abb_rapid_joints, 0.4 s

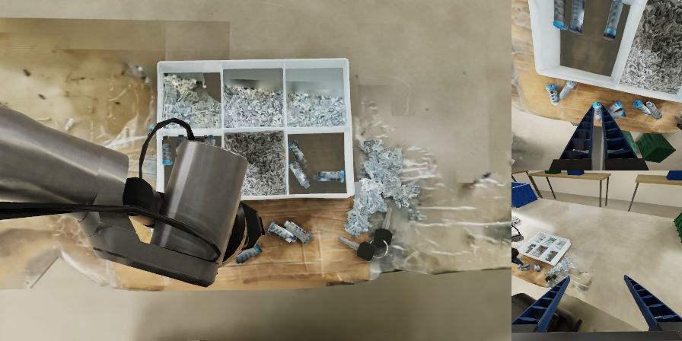R joints 50 -45 -71 -130 63 -66 51, 241 -413 239, 75 31 -59, 39 -92 0, 101. L joints -100 43 -98 -124 -97 -63 151, 227 49 22, -1 0 -100, 26 -97 -1, 12. Camera 190 -2 893, 15 0 -99, 2 -100 0
T_ROB_R: MoveAbsJ [50.3,-45.4,-71.5,-130.1,63.5,-65.7,51.3], vmax, fine, tool0;
T_ROB_R: g_MoveTo 101.0;
T_ROB_L: MoveAbsJ [-99.6,42.5,-97.9,-124.1,-97.0,-62.7,150.8], vmax, fine, tool0;
T_ROB_L: g_MoveTo 12.1;

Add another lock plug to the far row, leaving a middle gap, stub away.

T_ROB_L: MoveAbsJ [-104.8,48.2,-93.4,-125.2,-88.4,-65.5,148.8], vmax, fine, tool0;
T_ROB_L: g_MoveTo 5.5;
